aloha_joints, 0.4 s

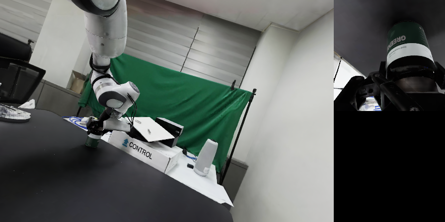R joints -12 58 18 -81 24 148 -84, 773 88 75, 23 43 -87, -88 48 1, 65. Camera 88 -362 348, 98 20 -3, 20 -91 37
[-0.213, 1.008, 0.320, -1.406, 0.413, 2.576, -1.461, 0.77]

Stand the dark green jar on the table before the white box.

[-0.224, 1.029, 0.332, -1.395, 0.417, 2.589, -1.493, 0.65]
